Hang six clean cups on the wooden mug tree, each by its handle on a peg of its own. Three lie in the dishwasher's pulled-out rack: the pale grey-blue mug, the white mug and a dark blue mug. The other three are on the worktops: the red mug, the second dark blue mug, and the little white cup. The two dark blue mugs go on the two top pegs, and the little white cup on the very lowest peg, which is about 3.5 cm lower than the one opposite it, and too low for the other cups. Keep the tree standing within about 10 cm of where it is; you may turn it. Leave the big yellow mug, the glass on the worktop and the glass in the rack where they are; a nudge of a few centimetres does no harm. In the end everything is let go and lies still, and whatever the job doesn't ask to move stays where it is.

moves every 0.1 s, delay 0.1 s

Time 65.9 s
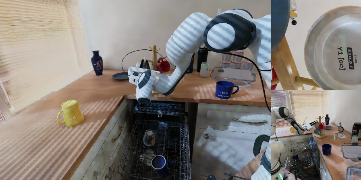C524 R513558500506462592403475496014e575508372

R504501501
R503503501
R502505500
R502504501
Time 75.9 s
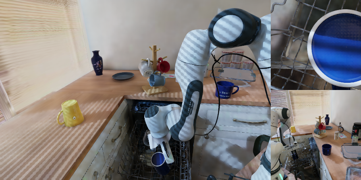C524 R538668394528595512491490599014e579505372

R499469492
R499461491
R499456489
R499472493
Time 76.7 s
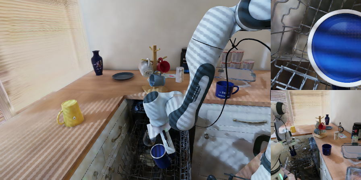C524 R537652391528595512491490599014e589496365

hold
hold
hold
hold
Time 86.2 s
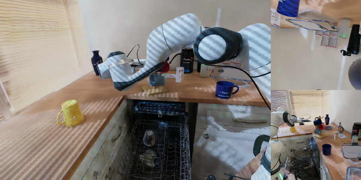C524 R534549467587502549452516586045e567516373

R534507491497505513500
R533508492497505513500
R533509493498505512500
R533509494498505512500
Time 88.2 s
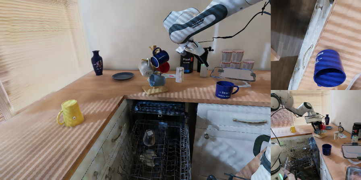C524 R603563465561579503494501600045e615487359

R531508502500508513500
R530509501500508512500
R530508500501508512500
R530508501501507512500
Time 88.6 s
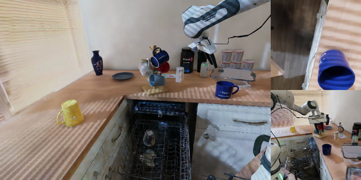C524 R617566466546589496506501600045e622486356

R530509500501507513500
R531510500502508512500
R530510500502508512500
R528512498502507512500
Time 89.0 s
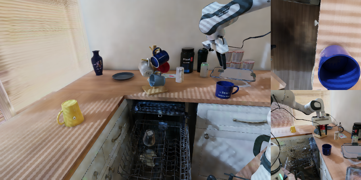C524 R631570465529595494518501598045e627485352

R529511499503507512500
R529513498504508511500
R527514497503508511500
R515509499502504507500
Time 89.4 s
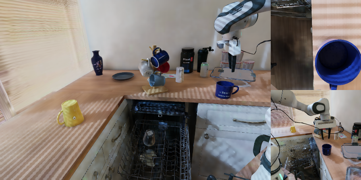C524 R643575464513599496529500596045e630485350

R512509500502503505500
R510511499502504505500
R516513498502504506500
R511507500502502504500
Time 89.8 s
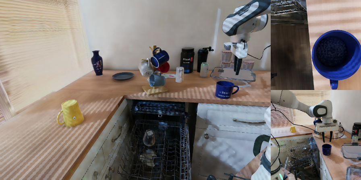C524 R650579464506600498533500594045e632485349

R503505501501501503500
R502508500501502502500
R505510500501502502500
R504508501
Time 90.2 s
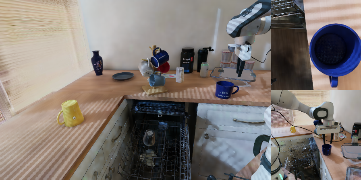C524 R651582463503600499535500594045e633485349

R503506501501501502500
R504506502
R505507501501501502500
R503505501
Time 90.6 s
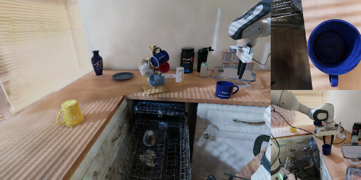C524 R653585463501600500536500593045e633485349

R501503501
hold
hold
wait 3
R501513502500499500500
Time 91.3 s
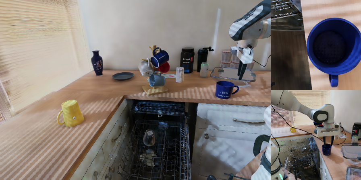C524 R653585463501600500537500593045e633486350

R501526501500498500500
R501533501
R500528501
R500523501
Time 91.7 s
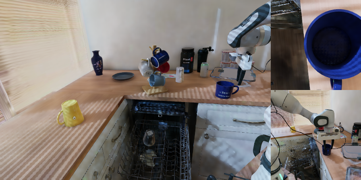C524 R653597464501600500535500594045e632486354

R499525500
R499516500500499500460
R499505501500499500460
R500497501500500501469
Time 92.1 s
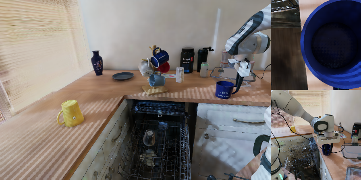C524 R653603464501600500534500594013e630487358

R500498499500500501487
R499498500500500500487
R499498500500500500487
R500490500
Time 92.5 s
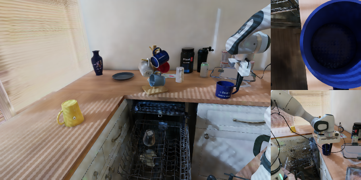C524 R653603464500600500534500594013e631486357

R501482499
R501471499
R500467499
R499479499
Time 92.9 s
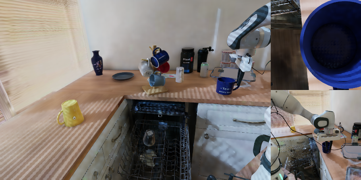C524 R653593464500600500534500594013e632486354

R499494499
R500505499
R500502501
R500499502
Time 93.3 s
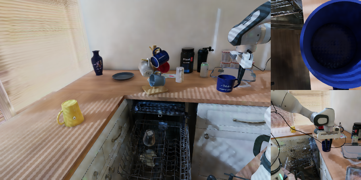C524 R653592463500600500534500594013e633486352

hold
hold
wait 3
R500499501500501500490e500500500
R499499503500504501490e499500502
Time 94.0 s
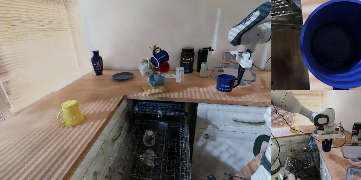C524 R653592464500600500535500594013e632486353

R497498506500508503490e498501505
R495498509500512505490e497501509
R493497513500515506490e496502512
R491496516500518506490e495502514
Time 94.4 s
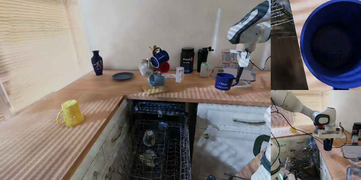C524 R651591467495600500550503587013e631486356

R489495520500521507490e494503517
R488493524499523509490e493504519
R486492527499525511490e492505522
R484490531499527511490e491506523
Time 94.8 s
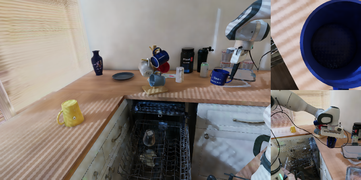C524 R646588477483598503576511564013e628488363

R480488534498528512490e490507523
R477486537498529513490e488508525
R476484541497530514490e487510526
R474483543497529515490e487511526
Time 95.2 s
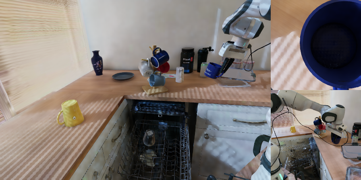C524 R636583492468594510592529525013e624491373

R471480544496528516490e487513526
R468477547496528517490e485514526
R463475547495526518490e484515525
R461474547495525519490e484517525
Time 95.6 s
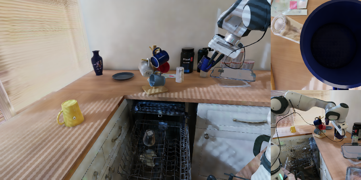C524 R621574511452585521584552484013e618497383

R459473545494523520490e484518524
R455471543494520520490e484519522
R450469540493518520490e484520522
R448469538492516520490e484521521
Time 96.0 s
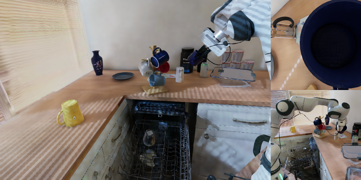C524 R601562528436571530556569455013e611504392

R445470533491513521490e484522520
R445471528490510521490e486523519
R444472523490508520490e486522517
R442473518489506518490e486521514
